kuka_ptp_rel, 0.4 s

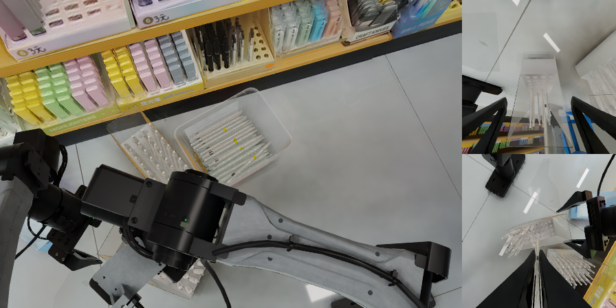R joints 55 113 121 -81 -15 -66, 213 97 227, -5 37 -93, 85 51 15, 8. L joints -6 110 90 -89 21 -48, 279 185 123, -34 -32 -88, 71 -71 -1, 98. Camera 150 -3 792, 30 -10 -95, -30 -95 0

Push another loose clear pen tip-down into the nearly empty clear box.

R: PTP_REL {A1 0.11, A2 0.82, A3 0.07, A4 0.02, A5 0.20, A6 0.10}
R: GRIP(0.0)
L: PTP_REL {A1 -0.77, A2 -0.59, A3 -0.86, A4 0.54, A5 0.25, A6 -0.80}
L: GRIP(98.2)
